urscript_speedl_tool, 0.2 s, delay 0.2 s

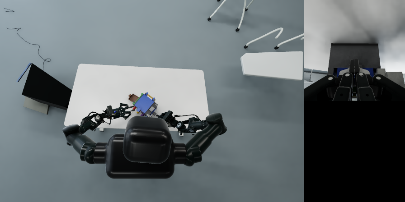R 61 1213 271, -55 70 45, -63 1 -78, 3. L -137 1164 320, 91 24 35, 36 -1 -93, 29. Camera 1283, 1 95 31, 100 -1 0

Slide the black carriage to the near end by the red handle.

speedl(in_tool([0.009, -0.001, -0.009, 0.00, 0.00, 0.00]), a=5) # right
rq_move(246) # right
speedl(in_tool([0.000, 0.000, 0.000, 0.00, 0.00, 0.00]), a=5) # left
rq_move(171) # left
